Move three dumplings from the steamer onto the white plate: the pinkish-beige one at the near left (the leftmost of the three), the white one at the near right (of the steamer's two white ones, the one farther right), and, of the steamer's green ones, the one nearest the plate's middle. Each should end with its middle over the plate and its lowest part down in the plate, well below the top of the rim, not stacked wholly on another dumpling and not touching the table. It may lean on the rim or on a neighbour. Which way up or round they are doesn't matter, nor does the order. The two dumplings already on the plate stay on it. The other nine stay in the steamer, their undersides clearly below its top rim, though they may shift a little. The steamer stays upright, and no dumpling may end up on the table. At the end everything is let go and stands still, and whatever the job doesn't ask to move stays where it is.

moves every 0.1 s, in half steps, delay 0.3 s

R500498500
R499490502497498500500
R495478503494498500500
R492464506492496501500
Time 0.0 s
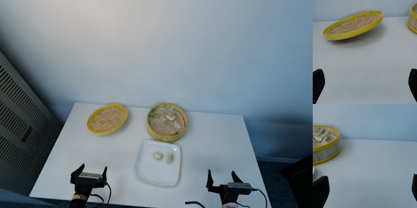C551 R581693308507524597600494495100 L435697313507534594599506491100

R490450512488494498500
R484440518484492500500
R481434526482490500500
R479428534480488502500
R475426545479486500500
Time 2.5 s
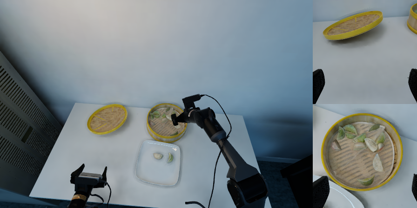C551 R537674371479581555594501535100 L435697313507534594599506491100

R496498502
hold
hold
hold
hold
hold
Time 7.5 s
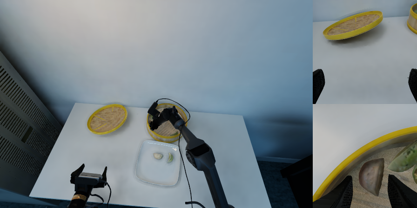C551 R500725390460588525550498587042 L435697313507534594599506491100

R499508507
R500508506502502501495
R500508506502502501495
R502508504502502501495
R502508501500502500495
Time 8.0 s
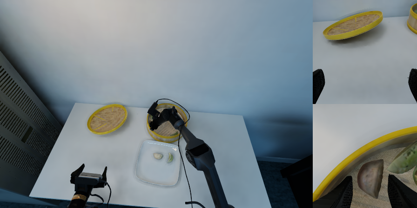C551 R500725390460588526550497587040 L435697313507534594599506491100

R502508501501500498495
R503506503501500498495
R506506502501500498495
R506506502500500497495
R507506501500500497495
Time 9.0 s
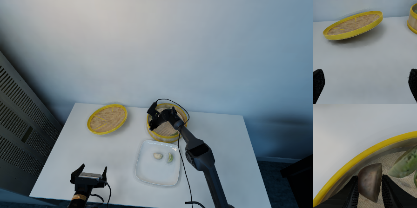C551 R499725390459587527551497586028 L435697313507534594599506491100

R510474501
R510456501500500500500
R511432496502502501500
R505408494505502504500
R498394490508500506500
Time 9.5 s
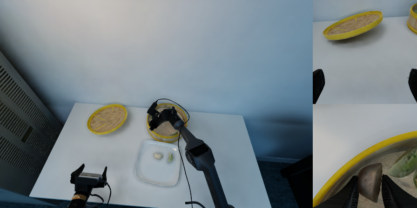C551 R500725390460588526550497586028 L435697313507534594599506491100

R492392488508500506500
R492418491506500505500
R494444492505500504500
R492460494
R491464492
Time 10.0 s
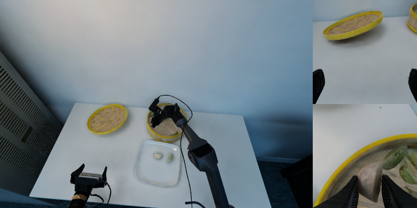C551 R502714390459587528551496586028 L435697313507534594599506491100

R491466492
R490466494
R491472495
R494482495
R494488498
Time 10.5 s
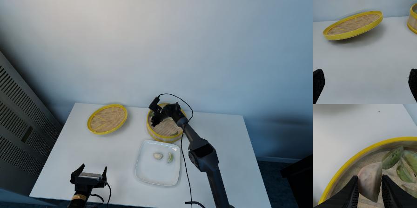C551 R502711390459586529551495586028 L435697313507534594599506491100

R496492499
R497496500
hold
hold
hold
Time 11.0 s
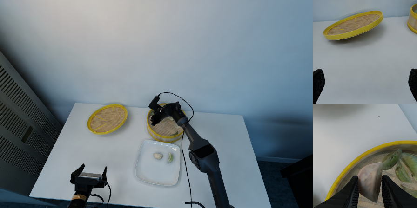C551 R501709389458586530551495586028 L435697313507534594599506491100

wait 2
R499504486
R498504475
R494506448
R490506431
R489506433
R489504430
R490506426502502501500
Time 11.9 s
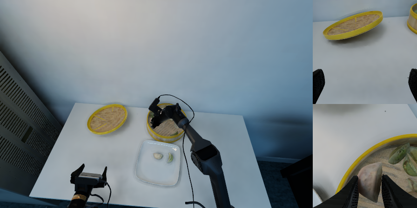C551 R502709381459587528551496586028 L435697313507534594599506491100

R490506418
R494506445
R493506444
R495508438
R497510424
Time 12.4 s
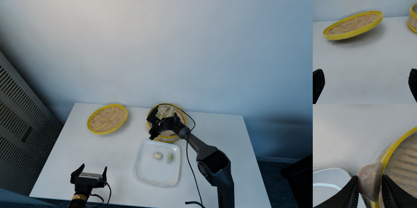C551 R499710365459587528550496586028 L435697313507534594599506491100

R495508444
R495508441502500501500
R495508435
R497510424
R495510444
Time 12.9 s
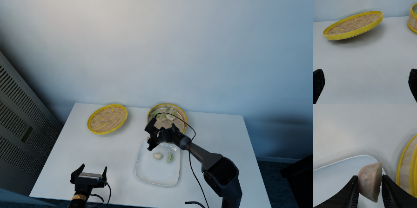C551 R498710351459587528550496586028 L435697313507534594599506491100

R495520444501500498500
R496530439
R497538432
R497550442
R498554462
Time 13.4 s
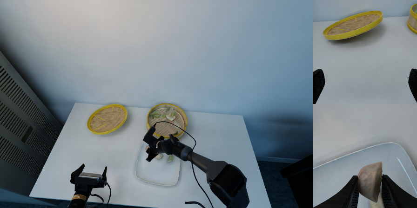C551 R497712338459587527550496586028 L435697313507534594599506491100

R499552476502502501500
R500548484
R500544487
R501542490
R502536494
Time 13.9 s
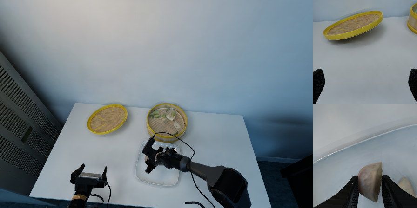C551 R497721329459587528551496586028 L435697313507534594599506491100

R503534497
R503532497
R503532497
R504532495
R504530495
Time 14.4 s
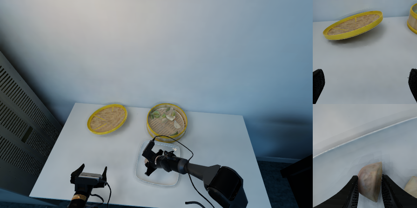C551 R496725328459587528551496586028 L435697313507534594599506491100

R504524495
R503518497
R503514497
R503514497
R503514497
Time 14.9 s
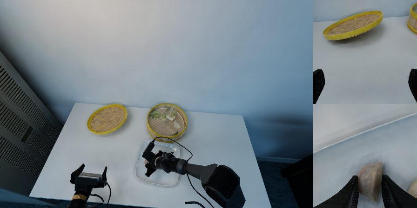C551 R496728328460587528551496586028 L435697313507534594599506491100

R503514497
R503512497
R503508497
hold
hold
hold
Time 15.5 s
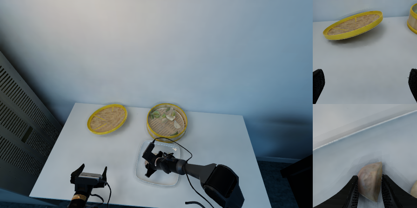C551 R497730327460587528551496586028 L435697313507534594599506491100

R500500500498500499515
R500500500498500499515
R500500500498500499509
hold
hold
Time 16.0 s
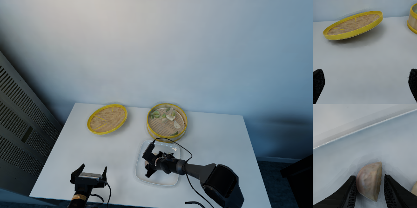C551 R497730327460587528551496586041 L435697313507534594599506491100

hold
R503486500
R503476500
R510448506
R517420514500504500500
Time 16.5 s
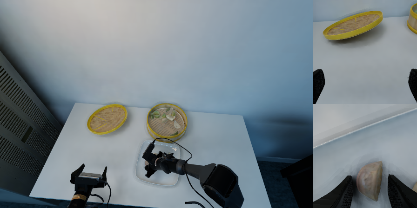C551 R497730327460588527551496586042 L435697313507534594599506491100

R535410545498510499500
R551412572495516496500
R560434580492518494500
R562450576492516494500
R557462566492514494500
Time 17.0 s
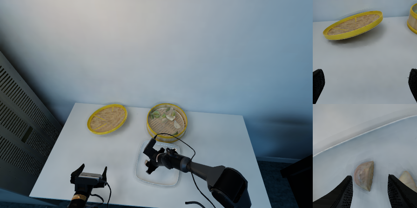C551 R500718332462589527555498584042 L435697313507534594599506491100

R555474565492516494500
R555486568491516495500
R557492566491516495500
R558496568492516494500
R558496568492516494500
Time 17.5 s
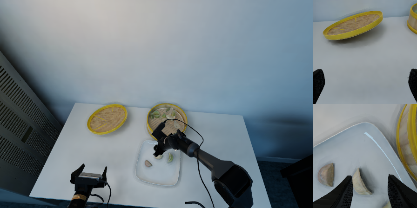C551 R511709347469591527564499577042 L435697313507534594599506491100

R557498566492516494500
R561498567492518494500
R562500569494518492500
R562500569494518492500
R564498567495518490500
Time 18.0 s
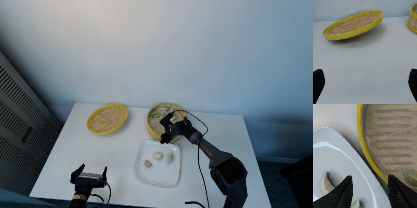C551 R522709361475594524573502569042 L435697313507534594599506491100

R560498562496518492500
R554498554495516493500
R548498546495512493500
R534500528497508495500
R529500522498508496500
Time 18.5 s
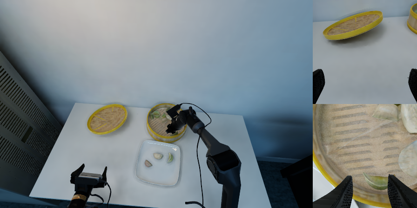C551 R532709374482595523580501560042 L435697313507534594599506491100

R526498522498508496500
R527498523498508496500
R527498520498506496500
R527498518500506497500
R525498516500506497500
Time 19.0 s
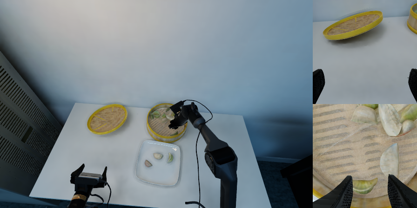C551 R536709380484596522582500557042 L435697313507534594599506491100

R524498518501506496500
R524496518501506496500
R519496511500506497500
R518498507
R515498504
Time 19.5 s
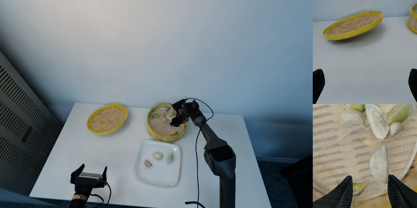C551 R538710383486596522584500555042 L435697313507534594599506491100

R513498503
R512498502
R512496502
R510496503
R507496501
R504496501
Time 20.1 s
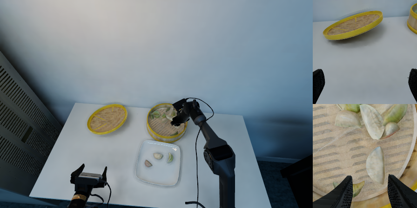C551 R540710383487597522585500553042 L435697313507534594599506491100

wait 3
R499506502500498500500
R499512504498496499500
R498532512497494497506
R497550516495492496506
R498566514493490496500
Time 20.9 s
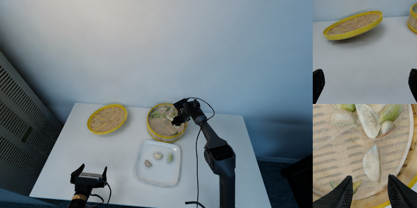C551 R541710384487597522585499553042 L435697313507534594599506491100

R498570514491492495500
R498560512493494496500
R496552507494496498500
R497540503497496497500
R497532503497496497500
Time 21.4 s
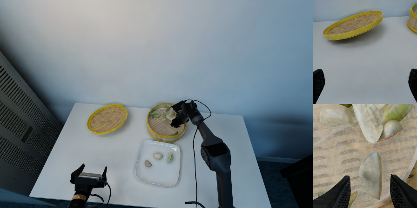C551 R540721387489598517583500556047 L435697313507534594599506491100

R496520505
R496510505
R495508503
R496508502
R496508502500496500495
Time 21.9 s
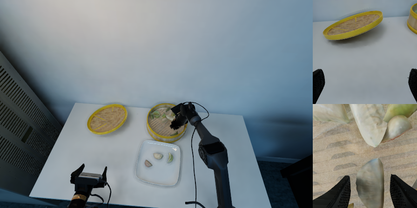C551 R541725387490598514583500556047 L435697313507534594599506491100

R496508502500496500495
R496508502500498500495
R497508500500500500495
R497508500500500500495
R498506499500500500495
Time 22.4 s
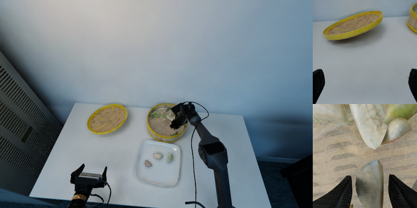C551 R540725387490598515582500557043 L435697313507534594599506491100

R500506500500500500495
R500506500500500500495
R502506501500500500495
R503506500500500500495
R503506500500500500495
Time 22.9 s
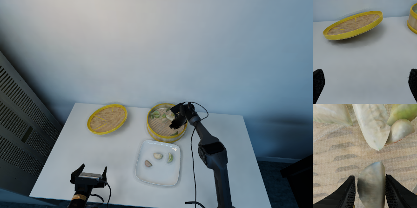C551 R540725387490598515582500557034 L435697313507534594599506491100

R503506500500500500495
R503504500500500500495
R503498500500500500508
R503492500
R503474500504502501500
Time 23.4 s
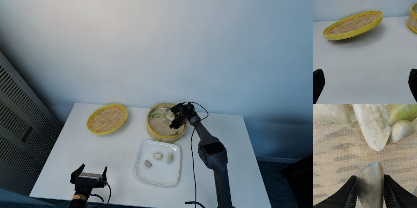C551 R540726387490598515582500558031 L435697313507534594599506491100

R503456500506502502500
R501432496509502502500
R499406492510502503500
R498396490512500505500
R496400486512500505500
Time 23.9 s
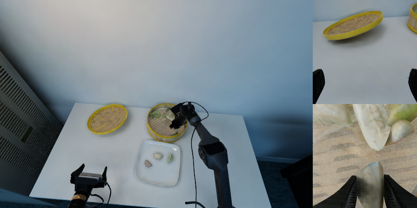C551 R540725387489598516582499557031 L435697313507534594599506491100

R496428486506500502500
R496454486
R496468489
R496470489
R495468490
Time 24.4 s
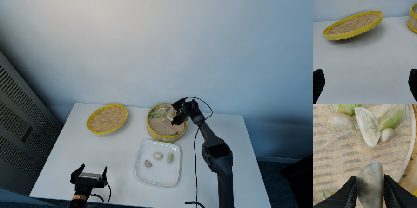C551 R540713387488597522582497557031 L435697313507534594599506491100

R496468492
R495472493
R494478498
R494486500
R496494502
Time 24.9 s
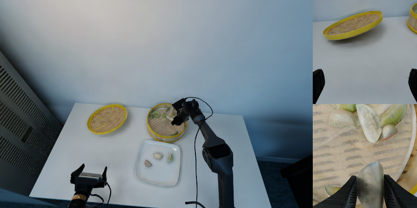C551 R540711385488597521582497557031 L435697313507534594599506491100

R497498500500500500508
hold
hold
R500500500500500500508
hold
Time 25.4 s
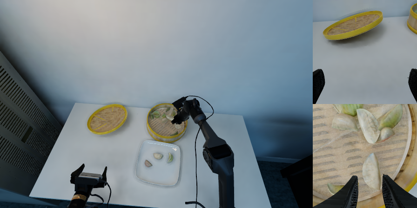C551 R540709386488597523582497557029 L435697313507534594599506491100

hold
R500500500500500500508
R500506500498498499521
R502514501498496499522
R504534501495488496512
